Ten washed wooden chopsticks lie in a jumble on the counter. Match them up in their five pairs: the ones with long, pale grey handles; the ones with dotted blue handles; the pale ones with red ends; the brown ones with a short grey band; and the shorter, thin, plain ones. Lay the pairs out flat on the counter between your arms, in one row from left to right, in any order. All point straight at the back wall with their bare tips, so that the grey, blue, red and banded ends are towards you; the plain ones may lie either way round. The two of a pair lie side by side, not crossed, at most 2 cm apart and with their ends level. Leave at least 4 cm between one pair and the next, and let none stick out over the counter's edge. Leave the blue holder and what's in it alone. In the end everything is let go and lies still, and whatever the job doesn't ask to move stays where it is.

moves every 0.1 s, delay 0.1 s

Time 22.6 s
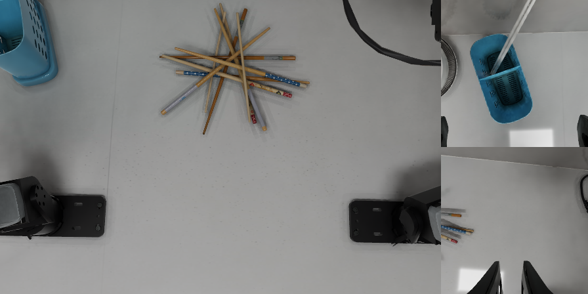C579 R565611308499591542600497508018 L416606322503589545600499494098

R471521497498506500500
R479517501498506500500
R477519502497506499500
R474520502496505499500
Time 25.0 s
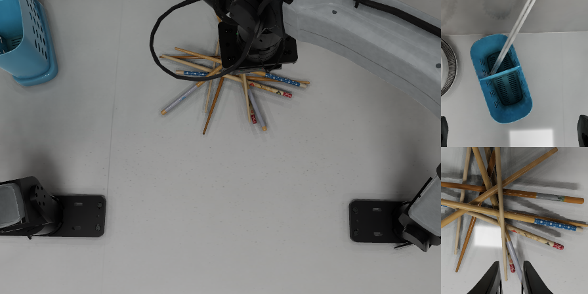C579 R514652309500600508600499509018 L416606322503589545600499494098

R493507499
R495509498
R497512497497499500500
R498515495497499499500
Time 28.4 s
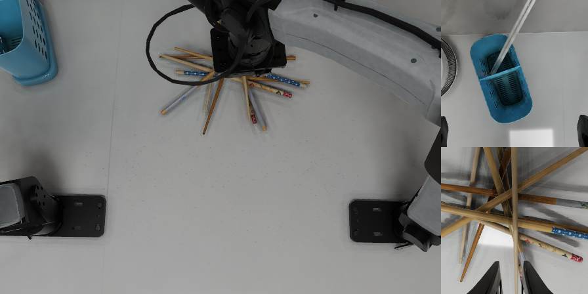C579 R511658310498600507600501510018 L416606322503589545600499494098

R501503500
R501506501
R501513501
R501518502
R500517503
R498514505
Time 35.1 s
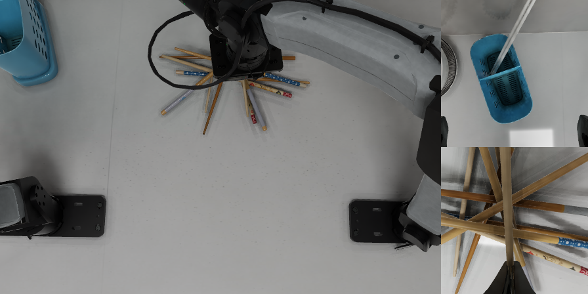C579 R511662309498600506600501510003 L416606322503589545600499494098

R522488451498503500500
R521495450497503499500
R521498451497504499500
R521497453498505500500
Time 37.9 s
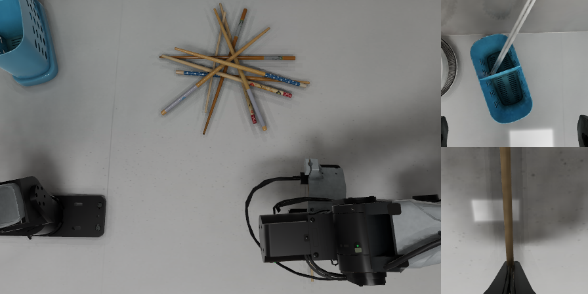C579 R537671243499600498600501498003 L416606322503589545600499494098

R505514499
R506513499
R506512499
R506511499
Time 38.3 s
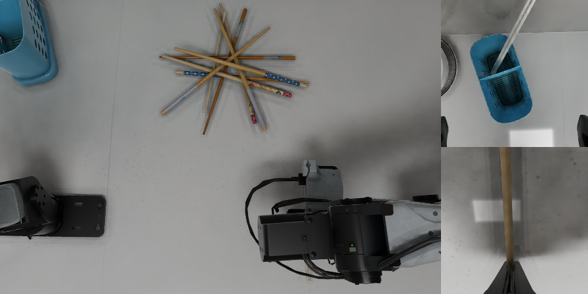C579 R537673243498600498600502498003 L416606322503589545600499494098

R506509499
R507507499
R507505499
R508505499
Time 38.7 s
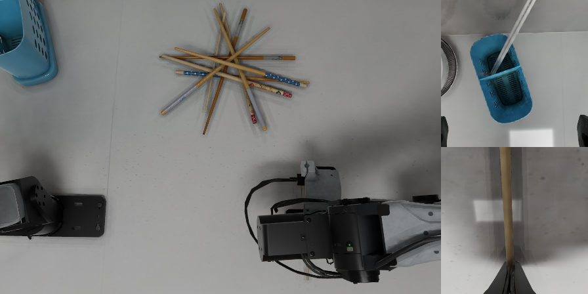C579 R537675243498600498600502498003 L416606322503589545600499494098

R508505499
R508505499
R508505499
R509505499
R509505499
R507504499
R505502499
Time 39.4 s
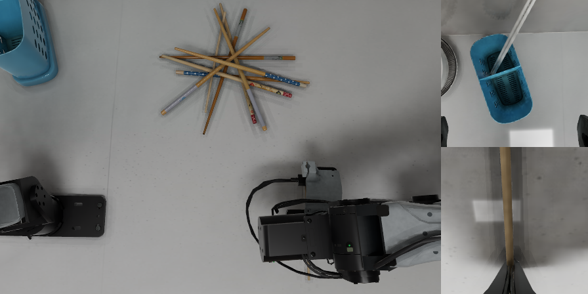C579 R537675243498600498600502497003 L416606322503589545600499494098

R505502499
R505502500
R505502500
R505502500
R505502500
R505502500
R505502500
R503501500
hold
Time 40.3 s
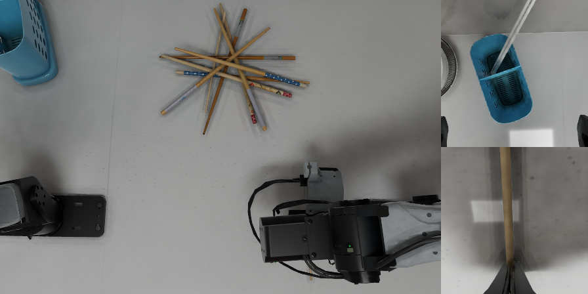C579 R539676243499600498600500497003 L416606322503589545600499494098

hold
hold
R500499500500500500514
R500499500500500500514
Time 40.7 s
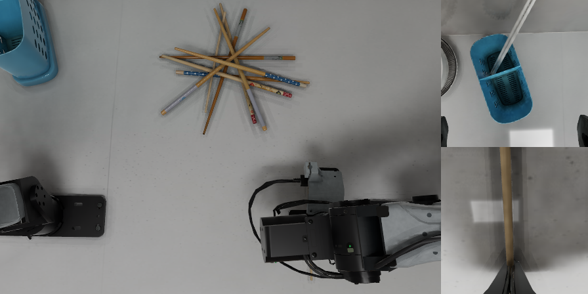C579 R539676243500600498600500497005 L416606322503589545600499494098

R500500500500500500510
hold
hold
hold
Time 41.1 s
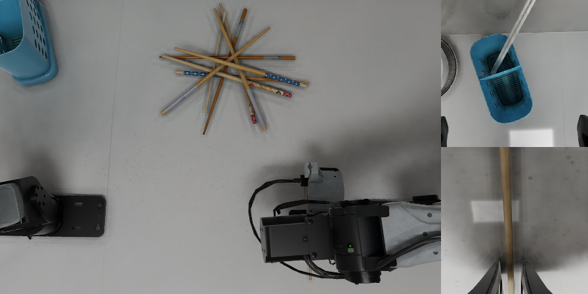C579 R539676243499600498600500497017 L416606322503589545600499494098

R499498500
R498496500500500501500
R498488500
R498480500
R497468500
R497461501500498501500
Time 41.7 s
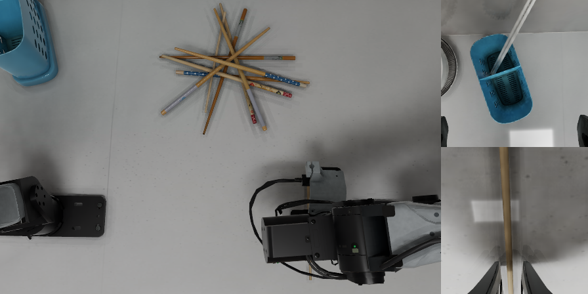C579 R538673243499600498600501497017 L416606322503589545600499494098

R498457510502490499500
R500457518504483498500
R500463530505478497500
R499469538506475497500
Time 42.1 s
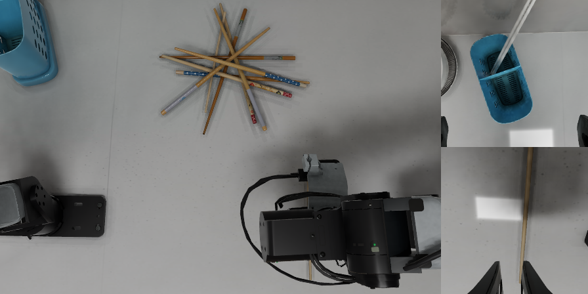C579 R535661245496600498600505505017 L416606322503589545600499494098

R500478535506477497500
R497484536506474498500
R495489540506472498500
R494491536506476499500
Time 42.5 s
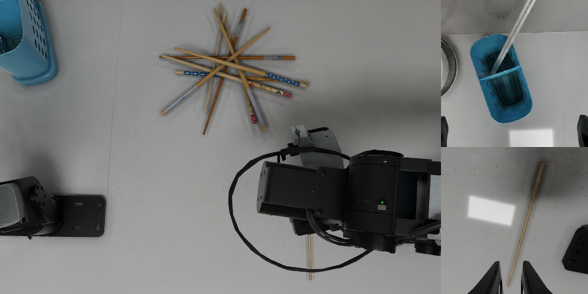C579 R535654255496600501597503523017 L416606322503589545600499494098

R490493538506474500500
R488495541506472501500
R487495537506476502500
R486495540506475503500
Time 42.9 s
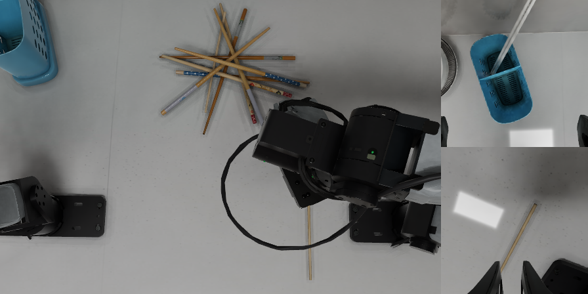C579 R534654266498600503591501542017 L416606322503589545600499494098

R483495543506472504500
R483495539506476504500
R482495541506475505500
R481495542506473506500
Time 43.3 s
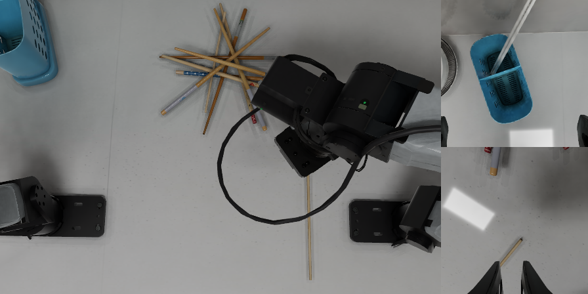C579 R532654277496600505581500559017 L416606322503589545600499494098

R482494538505477505500
R481495541504476506500
R480495542504473506500
R482495537503477506500
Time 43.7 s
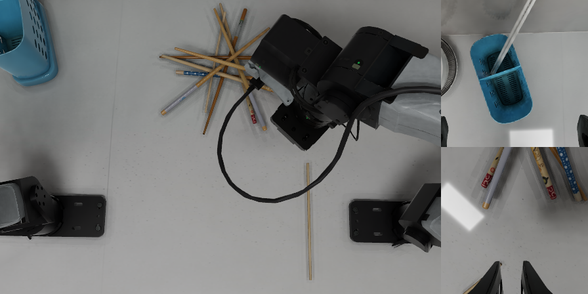C579 R530654288493600507567500574017 L416606322503589545600499494098

R482495540504476507500
R481495538503475507500
R482495536503477507500
R483496533503477507500
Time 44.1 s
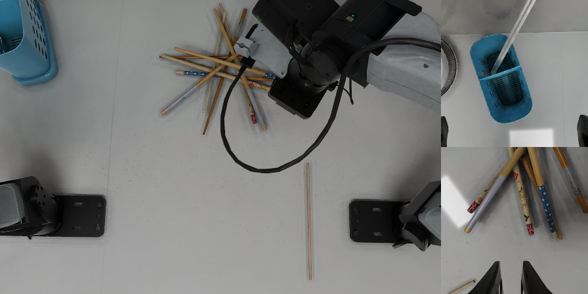C579 R527654300489599506551500586017 L416606322503589545600499494098

R485496528503478507500
R486495526502480507500
R487496522502483506500
R488498517502484506500
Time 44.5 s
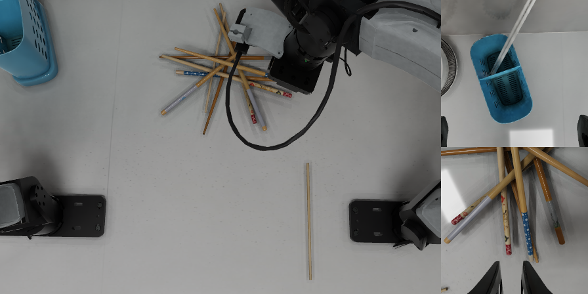C579 R525654307485599505535501594017 L416606322503589545600499494098

R489501514501486506500
R490501512501489506500
R491502511501493505500
R491503509502495505500
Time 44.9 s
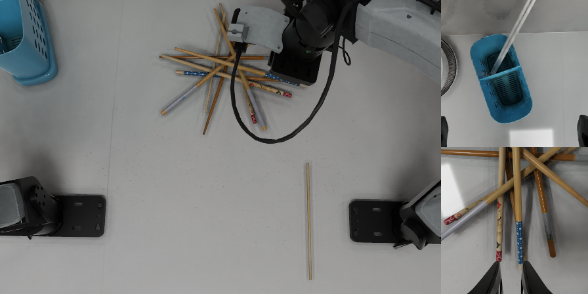C579 R525655309483598503524501597017 L416606322503589545600499494098

R491504508501497504500
R493506507500498504500
R494507505499498503500
R495506504499498503500
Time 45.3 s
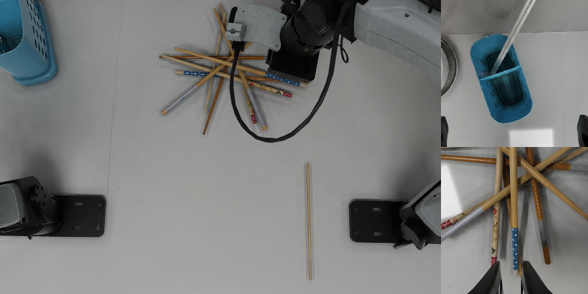C579 R523655311481598504522500598017 L416606322503589545600499494098

R496506503499499503500
R497505502
R497505502
R497503503
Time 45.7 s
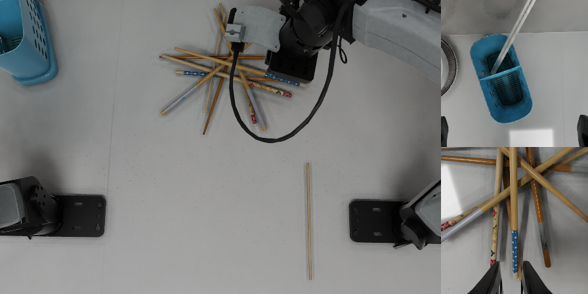C579 R523656311481598504522500598017 L416606322503589545600499494098

R496503503
R497503503
R497503503
R497503503
R497503503
R497503503
R497503502
R498502501
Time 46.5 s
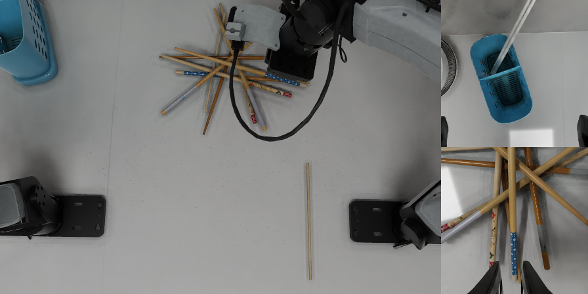C579 R523656311479598504522500598017 L416606322503589545600499494098

hold
hold
hold
hold
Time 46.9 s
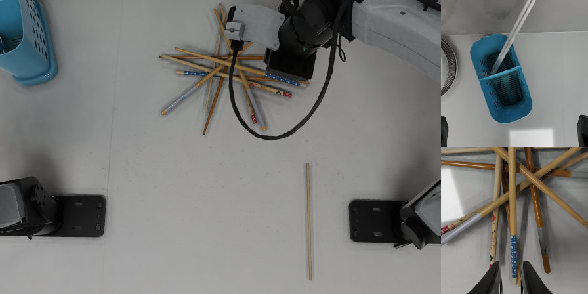C579 R522657311478598504521501598017 L416606322503589545600499494098

R500504501
R499508501
R499519501
R499525501
R499524502
R497520504
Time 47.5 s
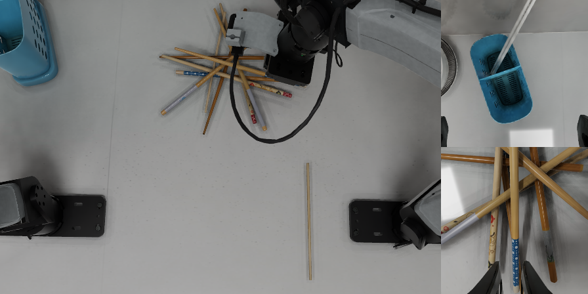C579 R523663311479598502521502598017 L416606322503589545600499494098

R496515505
R496513505
R497511504
R498510503
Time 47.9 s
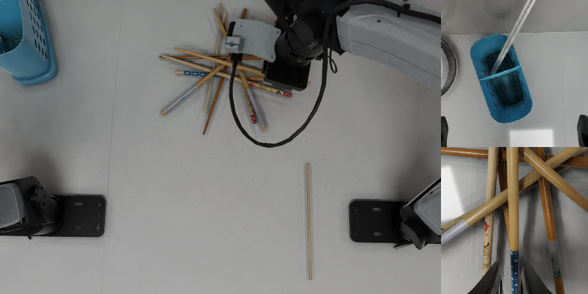C579 R523668311479598503521502598017 L416606322503589545600499494098

R499509502
R499509501
R499509502
R499508502
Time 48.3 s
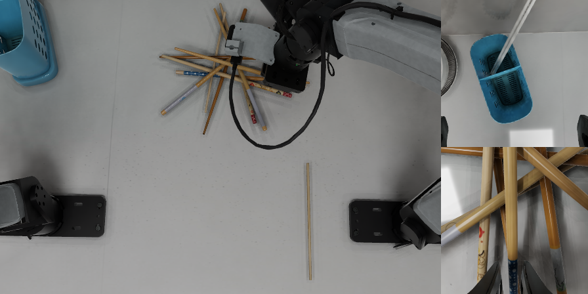C579 R523671312479598503521502598017 L416606322503589545600499494098

R499505501
R499502501
hold
hold
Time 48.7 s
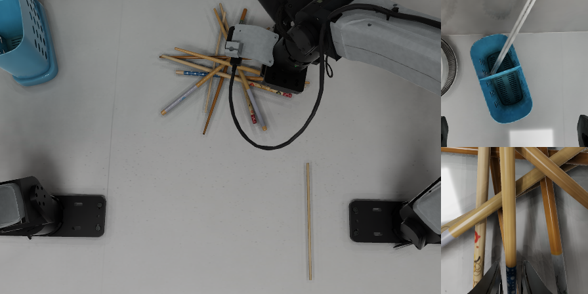C579 R522673312478598503521501598017 L416606322503589545600499494098

hold
R500501500500500500495
R500501500500500500495
R500501500500500499494
R500501499500500499495
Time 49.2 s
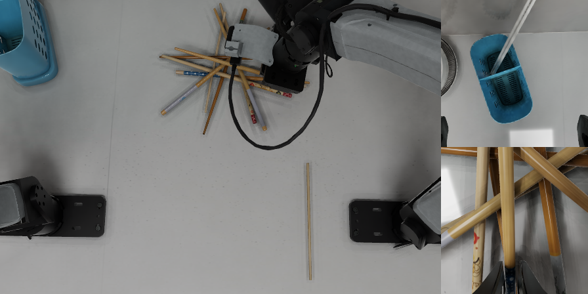C579 R522673312478598504521501598012 L416606322503589545600499494098

R500500499500500499495
R500500500500500500495
R500500500500500500495
R500500499500500500495
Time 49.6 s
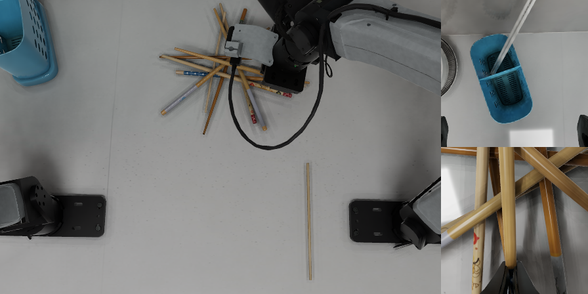C579 R522673312478598504521501598006 L416606322503589545600499494098

R500500500500500499495
R500500500500500500507
hold
hold
hold
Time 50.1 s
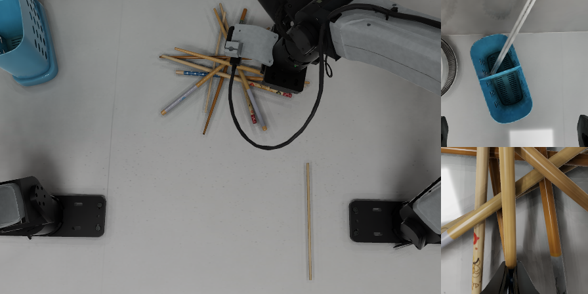C579 R522673312478598504521501598006 L416606322503589545600499494098

hold
R499497500
R499495501
R498487501
R498480501
R497472500501502500500
R497466499501503500500
R493468489501510499500
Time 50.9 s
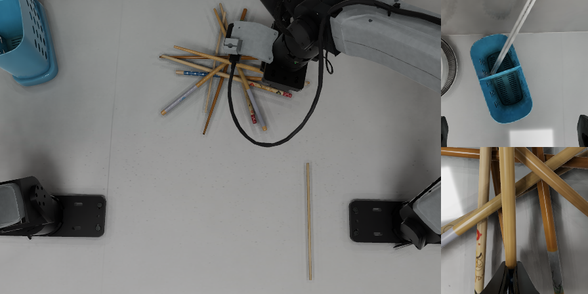C579 R522670312479598502522502598006 L416606322503589545600499494098

R490470481501517498500
R485477469501521497500
R483483464501524496500
R488488471501523497500
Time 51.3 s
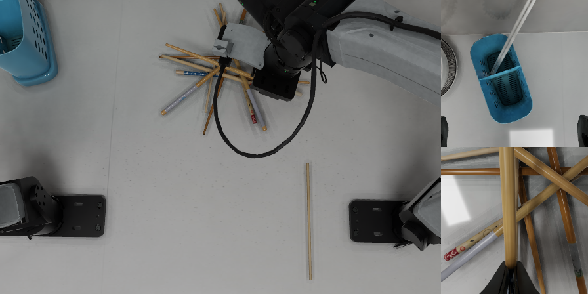C579 R518664305481598503532503595006 L416606322503589545600499494098

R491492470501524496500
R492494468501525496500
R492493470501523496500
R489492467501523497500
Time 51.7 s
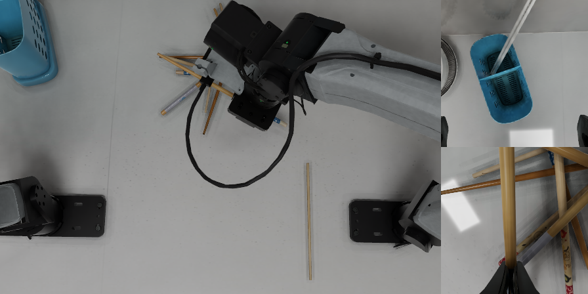C579 R512664294485599504548504587006 L416606322503589545600499494098

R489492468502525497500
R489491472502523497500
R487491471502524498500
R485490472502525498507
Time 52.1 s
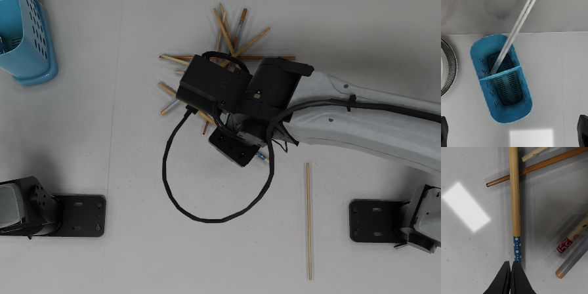C579 R507664281490599504563504578003 L416606322503589545600499494098

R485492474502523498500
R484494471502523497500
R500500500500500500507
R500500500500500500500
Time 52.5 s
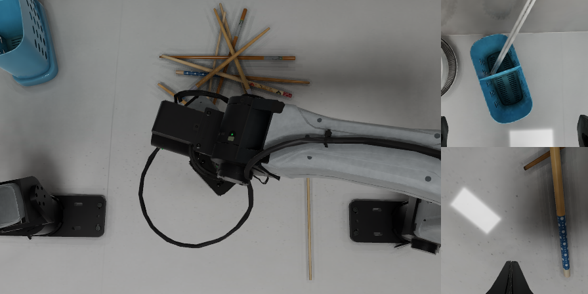C579 R502663271492600503574504567001 L416606322503589545600499494098

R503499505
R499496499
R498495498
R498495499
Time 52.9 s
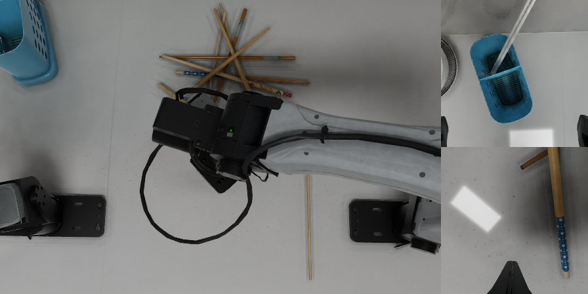C579 R503665272493600502575504567000 L416606322503589545600499494098

R499495500
R499495500
R499497500
R500499500501500500500
R500500500
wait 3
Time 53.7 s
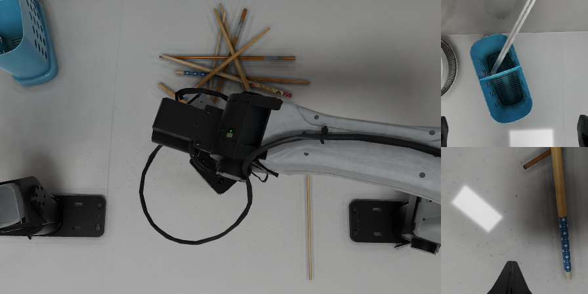C579 R503665272492600501574505567000 L416606322503589545600499494098

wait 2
R501498501500500500518
R500495500500500500518
R500488500500500500511
R500481500
R498475505501498500500
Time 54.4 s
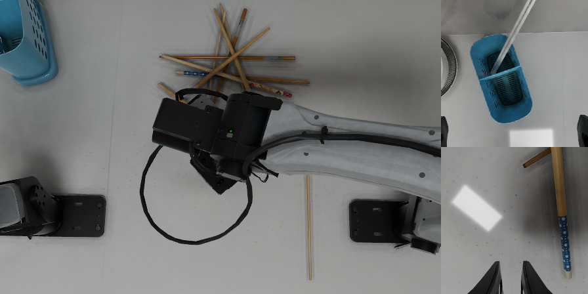C579 R503664272493600501574505567017 L416606322503589545600499494098

R496471510501496501500
R495476522501492500500
R496483531501489499500
R499491527501490498500
